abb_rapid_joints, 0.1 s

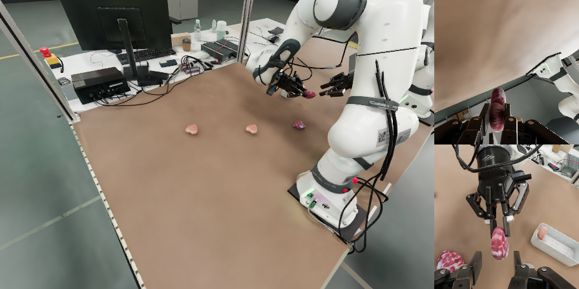R joints 66 25 11 -106 -71 134 90, 282 140 187, 68 20 -70, 50 -83 25, 46. L joints -16 30 -4 -115 -54 93 1, 350 167 143, -69 -63 -36, 44 -76 48, 22. Camera -2 1097 673, 48 -46 -75, -63 -78 8
T_ROB_R: MoveAbsJ [66.2,25.4,11.2,-106.4,-71.2,134.3,89.9], vmax, fine, tool0;
T_ROB_R: g_MoveTo 45.8;
T_ROB_L: MoveAbsJ [-16.5,30.5,-3.6,-114.6,-53.6,93.3,0.6], vmax, fine, tool0;
T_ROB_L: g_MoveTo 21.6;

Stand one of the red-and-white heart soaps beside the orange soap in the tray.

T_ROB_R: MoveAbsJ [69.7,27.0,9.8,-106.2,-78.0,130.2,94.2], vmax, fine, tool0;
T_ROB_R: g_MoveTo 45.7;
T_ROB_L: MoveAbsJ [-16.9,33.7,-3.3,-110.0,-51.6,89.0,-7.1], vmax, fine, tool0;
T_ROB_L: g_MoveTo 0.4;
